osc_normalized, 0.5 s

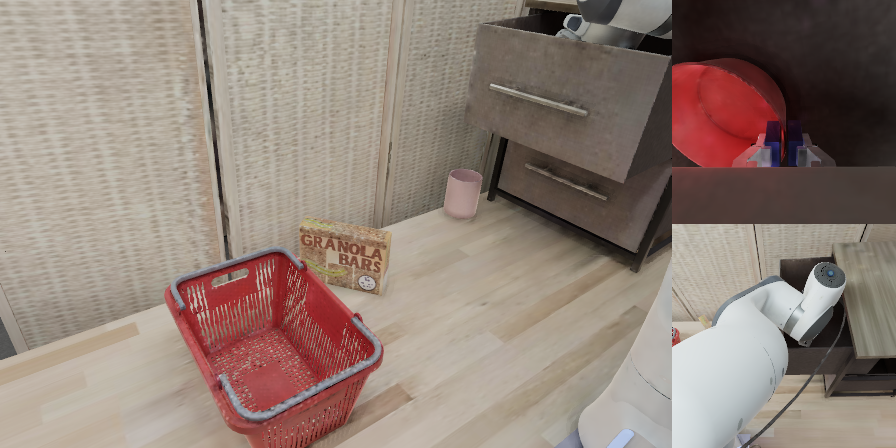R 396 -318 295, 25 6 -97, -94 24 -23, 4. Camera -71 524 544, 71 -48 -51, -55 -83 3

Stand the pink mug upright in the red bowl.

[-0.012, 0.000, 0.034, -0.003, 0.002, -0.003, 0.39]
